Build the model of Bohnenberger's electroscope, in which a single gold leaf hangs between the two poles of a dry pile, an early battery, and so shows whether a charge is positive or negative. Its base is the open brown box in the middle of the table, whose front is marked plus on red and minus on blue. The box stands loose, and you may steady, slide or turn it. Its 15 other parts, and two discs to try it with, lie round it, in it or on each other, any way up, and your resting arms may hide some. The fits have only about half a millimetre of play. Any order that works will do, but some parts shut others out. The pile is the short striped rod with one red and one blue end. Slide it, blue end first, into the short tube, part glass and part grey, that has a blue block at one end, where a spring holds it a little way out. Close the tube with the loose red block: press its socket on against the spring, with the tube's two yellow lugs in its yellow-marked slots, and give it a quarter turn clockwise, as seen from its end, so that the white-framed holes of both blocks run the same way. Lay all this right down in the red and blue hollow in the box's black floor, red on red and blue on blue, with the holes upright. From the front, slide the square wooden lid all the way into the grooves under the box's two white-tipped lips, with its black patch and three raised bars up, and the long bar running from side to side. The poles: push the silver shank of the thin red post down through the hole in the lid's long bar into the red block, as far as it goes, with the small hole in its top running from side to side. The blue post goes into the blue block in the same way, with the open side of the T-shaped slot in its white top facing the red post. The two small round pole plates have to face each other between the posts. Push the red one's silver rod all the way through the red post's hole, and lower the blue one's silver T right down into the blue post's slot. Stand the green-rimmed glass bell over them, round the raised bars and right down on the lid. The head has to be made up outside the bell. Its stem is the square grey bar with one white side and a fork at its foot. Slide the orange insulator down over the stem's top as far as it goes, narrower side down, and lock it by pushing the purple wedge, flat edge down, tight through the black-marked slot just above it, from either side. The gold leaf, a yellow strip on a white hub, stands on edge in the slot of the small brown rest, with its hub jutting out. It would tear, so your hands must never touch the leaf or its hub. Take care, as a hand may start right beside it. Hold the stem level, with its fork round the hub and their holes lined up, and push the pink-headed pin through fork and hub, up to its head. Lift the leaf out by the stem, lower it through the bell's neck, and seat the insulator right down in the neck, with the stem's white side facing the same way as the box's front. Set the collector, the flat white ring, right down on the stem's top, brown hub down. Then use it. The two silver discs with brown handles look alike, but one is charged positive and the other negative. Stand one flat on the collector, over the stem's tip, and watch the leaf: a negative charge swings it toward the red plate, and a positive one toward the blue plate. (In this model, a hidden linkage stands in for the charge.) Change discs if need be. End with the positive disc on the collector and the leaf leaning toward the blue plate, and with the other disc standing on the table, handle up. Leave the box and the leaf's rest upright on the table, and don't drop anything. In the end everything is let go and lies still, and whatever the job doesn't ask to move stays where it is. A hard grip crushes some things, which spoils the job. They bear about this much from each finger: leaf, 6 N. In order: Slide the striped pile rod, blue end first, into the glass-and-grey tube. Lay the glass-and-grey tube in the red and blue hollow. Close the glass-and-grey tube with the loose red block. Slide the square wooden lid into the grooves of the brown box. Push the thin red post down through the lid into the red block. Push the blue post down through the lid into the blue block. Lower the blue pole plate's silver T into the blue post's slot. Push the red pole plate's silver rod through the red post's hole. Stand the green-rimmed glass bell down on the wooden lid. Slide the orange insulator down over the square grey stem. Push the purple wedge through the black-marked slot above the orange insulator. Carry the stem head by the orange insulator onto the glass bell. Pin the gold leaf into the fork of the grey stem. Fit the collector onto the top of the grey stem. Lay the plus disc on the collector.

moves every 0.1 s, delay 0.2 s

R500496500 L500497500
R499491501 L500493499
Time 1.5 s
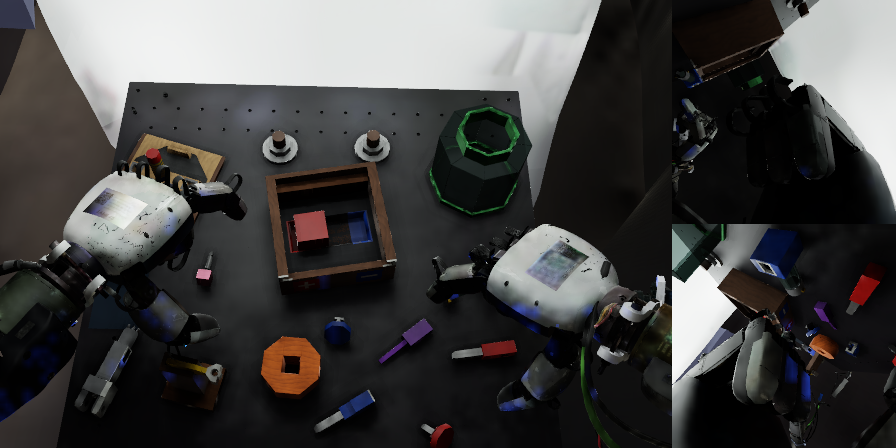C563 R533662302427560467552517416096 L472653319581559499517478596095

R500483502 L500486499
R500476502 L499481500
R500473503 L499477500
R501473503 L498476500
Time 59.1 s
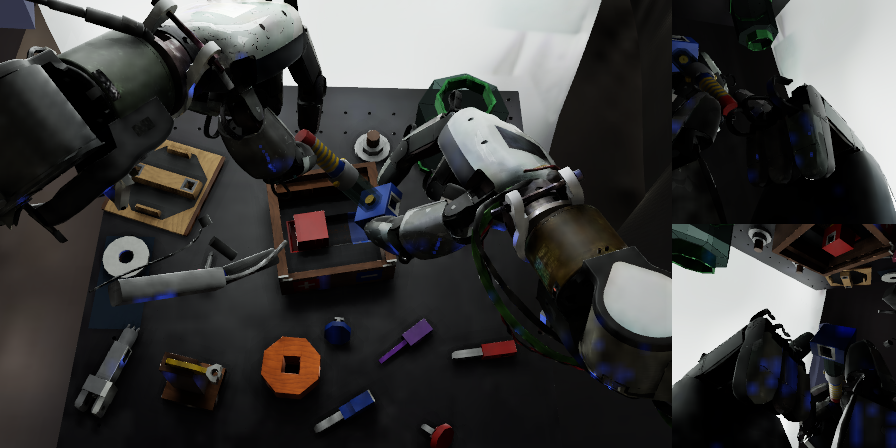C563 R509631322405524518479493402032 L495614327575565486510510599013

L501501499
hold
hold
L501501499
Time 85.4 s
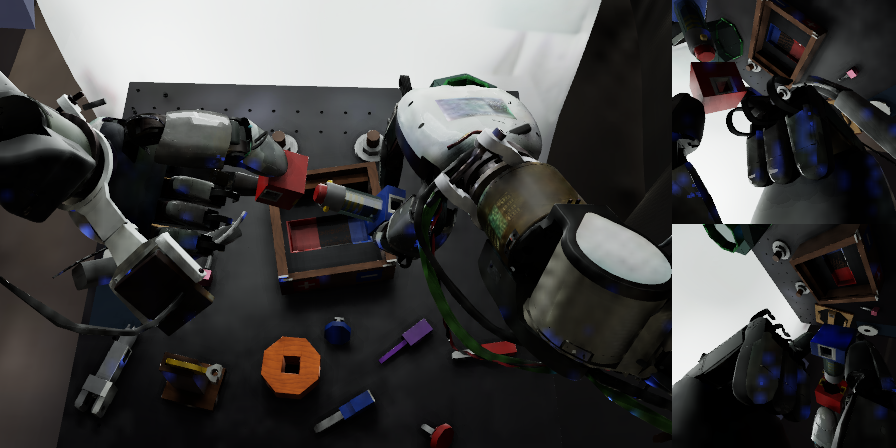C563 R510627319423564506495502400032 L486619323584523550468594509032

L506503499
L506502498
L504501498
hold
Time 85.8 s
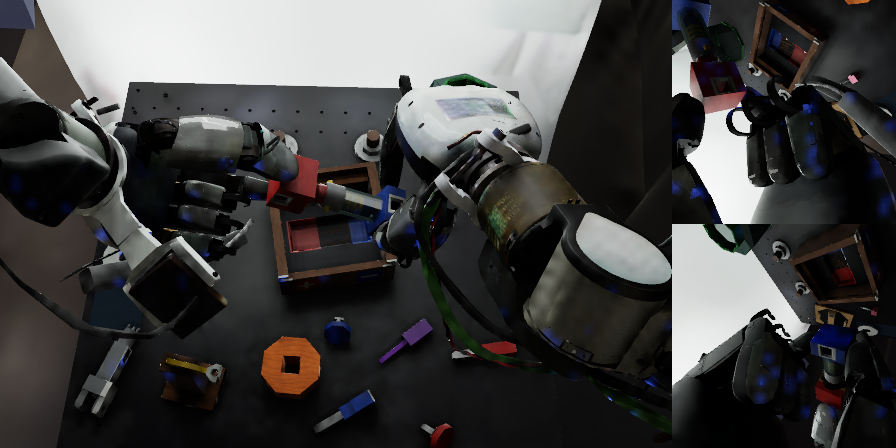C563 R510627319423564506495502400032 L488620322584524550469595508032

hold
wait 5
L502501500
L504503501
L506503500
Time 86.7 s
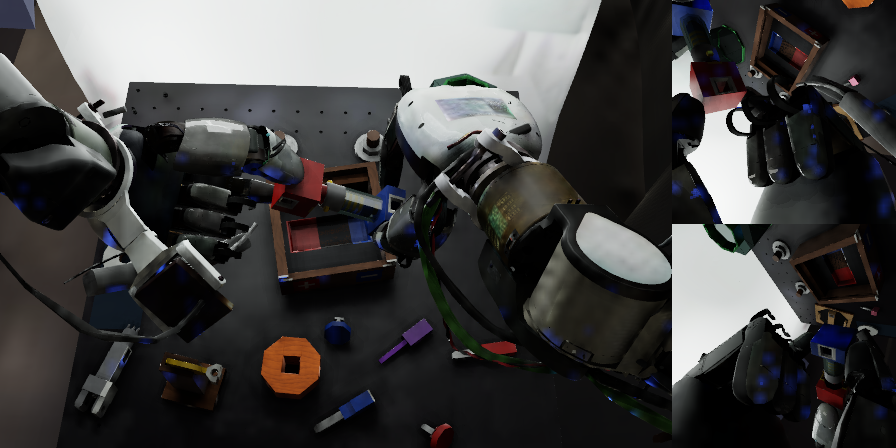C563 R510627319423564506495502400032 L489620322584524549469595508032

L507503500
L507503500
L507504500
L504502500
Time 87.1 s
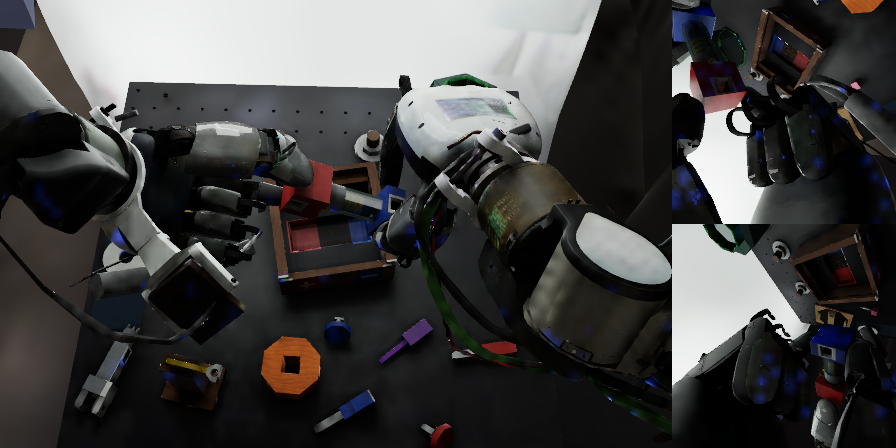C563 R510627319423564506494502400032 L491621322584523549469595508032

hold
hold
hold
hold
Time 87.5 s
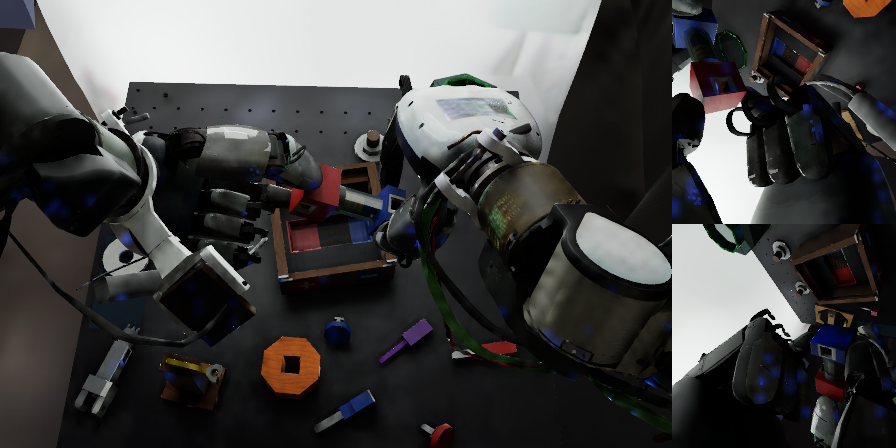C563 R510627319423564506494502400032 L492621322584523549469595508032

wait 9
L502501500
L505503500
L505502500
L506503499
L507503498
L506503499
L504502498
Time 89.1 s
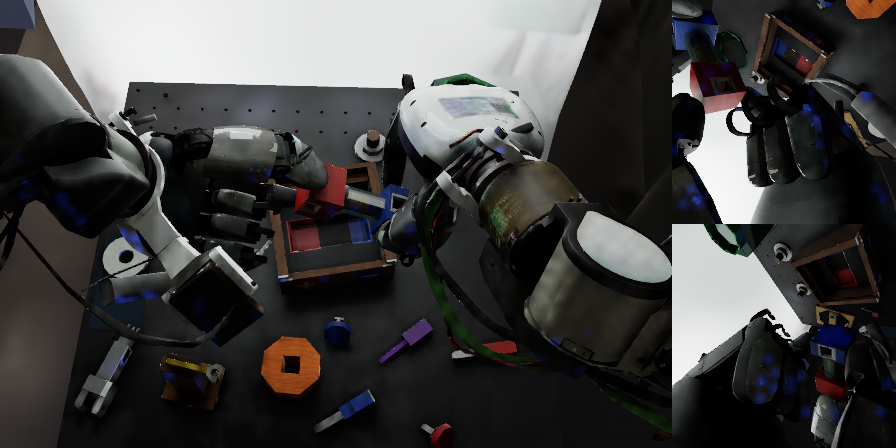C563 R510627320424564506494502400032 L494622322584523550469595508032

L503501498
R498499499 L502501498
R498499499 L502501499
L503501499
L502501499
R498499499
R498499499
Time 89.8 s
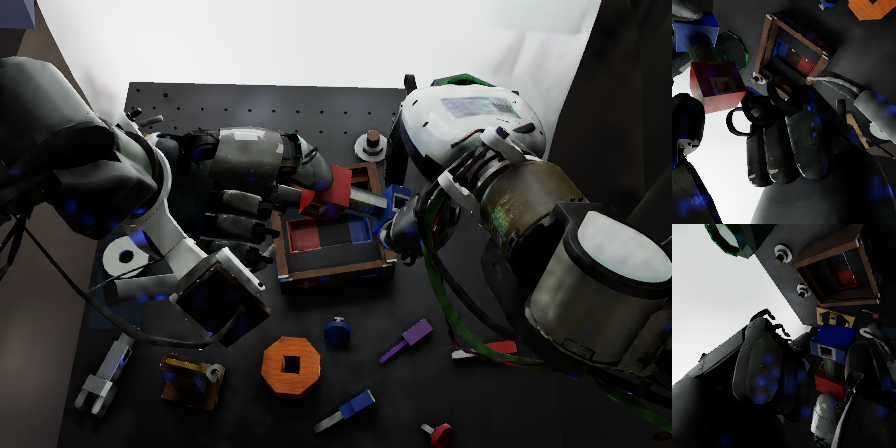C563 R511627320424564507493502400032 L495622322584523550468594509032

R498499499
R498499499
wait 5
R498499500493497501490 L499500500506504498490
R498499501487494501490 L499501500512508496490
R497498504484494503490 L497499502516507496490
R496498505484494503490 L496498502517506497490
R495498504483494503490 L497498501517506498490
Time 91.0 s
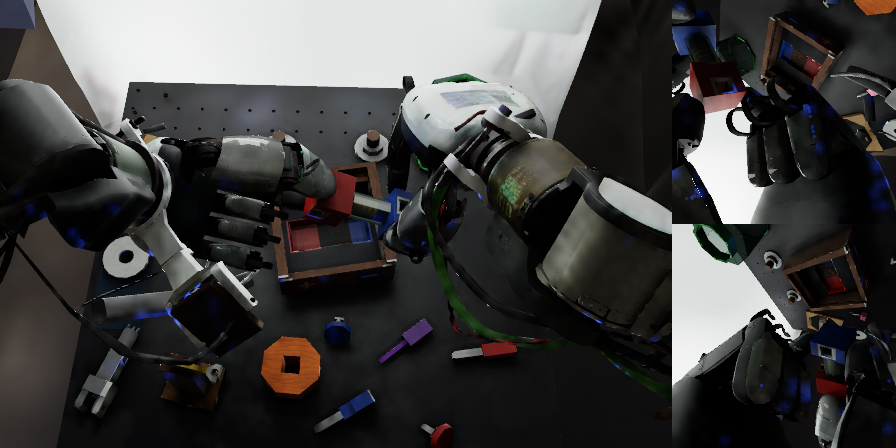C563 R512628320424565493500489401032 L495623322588515545473594521032

R495499503482494503490 L497498501517506499490
R495499503482494503490 L497499500517506499490
R495500502482495503490 L497499500518507499490
R495500501481495502490 L497499499517507499490
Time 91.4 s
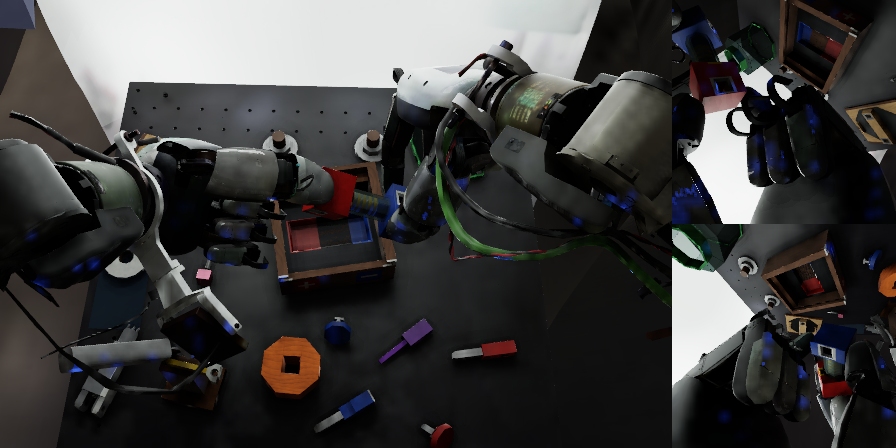C563 R512628321424560475509471405032 L495623322591505540477588541032

R496500500481495502490 L498499499517507499490
R496500500481495502490 L498500499517507499490
R496501500480494502490 L498500498517507499490
R496502498479494502490 L498501497516507499490
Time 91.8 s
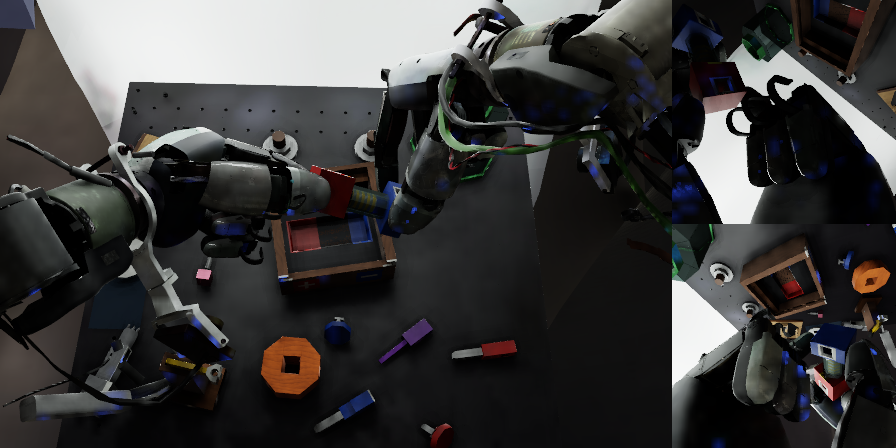C563 R511628322425551457517452414032 L495623323595494532484576563032

R496502497479494501490 L498501497516508500490
R497502497486497500490 L499502497510506501490
R497501496492499500490 L499502497503503501490
R499501494495500500490 L501499497502502501490
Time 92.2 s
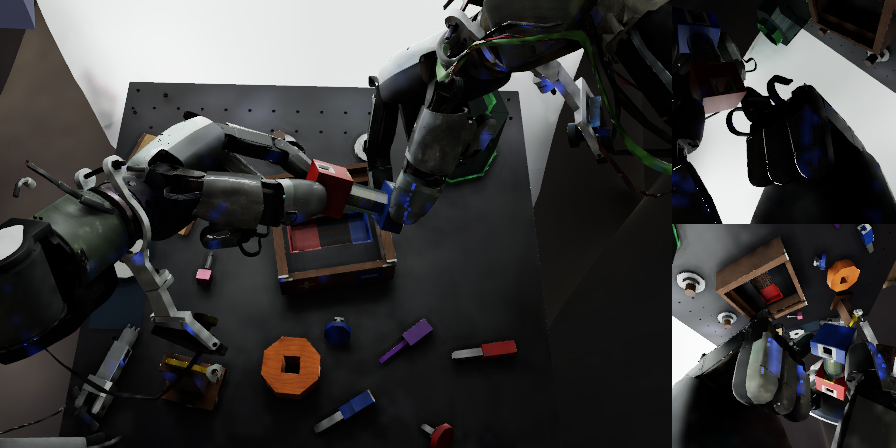C563 R510628323428538442525436427032 L494623323596485523491562578032

R500500494495500501490 L503498497502503501490
R501500494496500501490 L503498496502503501490
R501500493496499501490 L503498496502503501490
R501500495497500500490 L503498497
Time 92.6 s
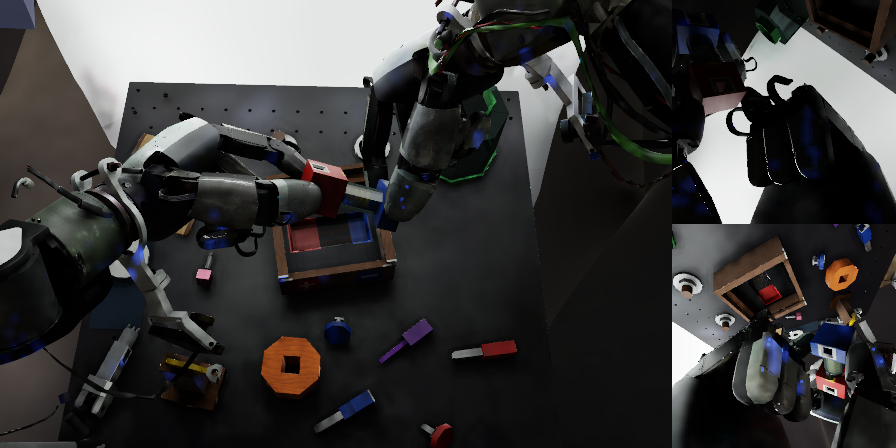C563 R510628323428536441525434429032 L494623323596485523491562578032

R500500496 L502498498
R500500497 L502499499
R500500498
hold
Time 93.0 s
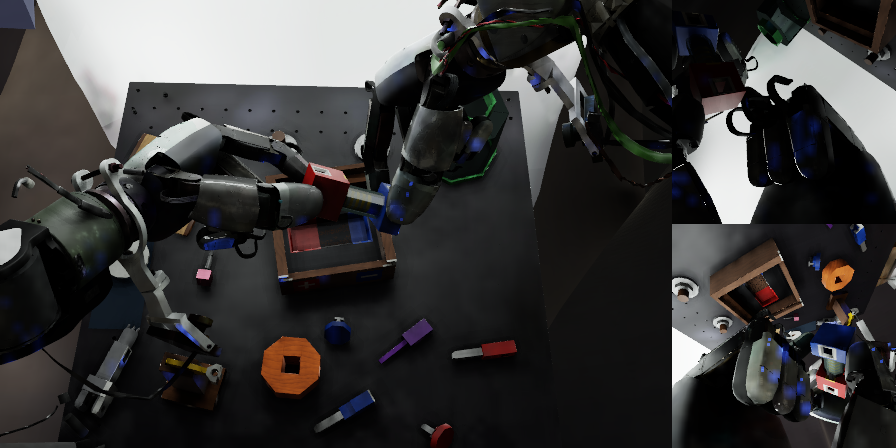C563 R510628322428535440525433430032 L494623322597486521492561579032

hold
hold
hold
L500500500
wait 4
L499500501500500499509
hold
hold
hold
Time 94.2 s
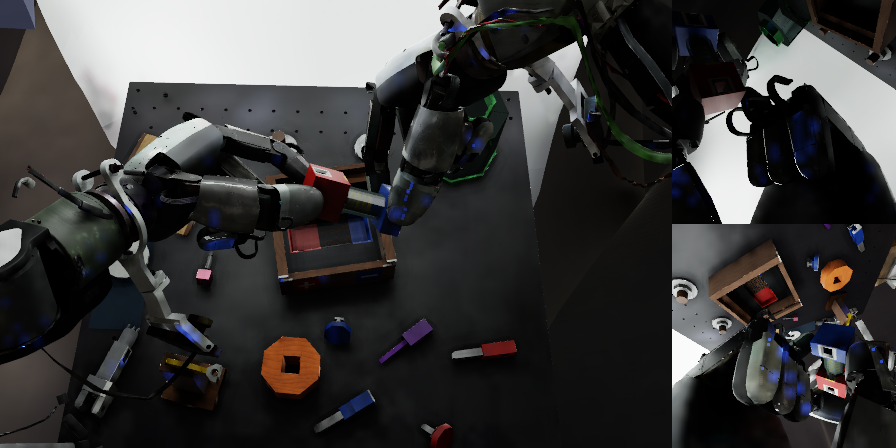C563 R510628322428535440525433431032 L494623322597486520492561579032

hold
L500500501500500500514
hold
L500500501499499500496
